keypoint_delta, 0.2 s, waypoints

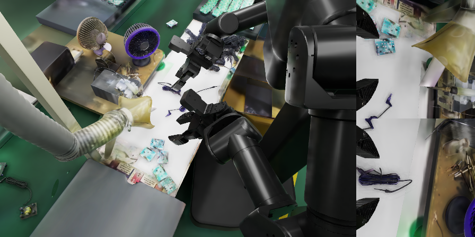R -8 781 682, -49 86 12, 24 1 97, 65. L -8 736 416, -64 73 25, 36 0 93, 68. Camera 849, 0 85 53, 100 0 0

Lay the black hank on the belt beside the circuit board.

R500501501502500504501500496 L500500500501500504498500496
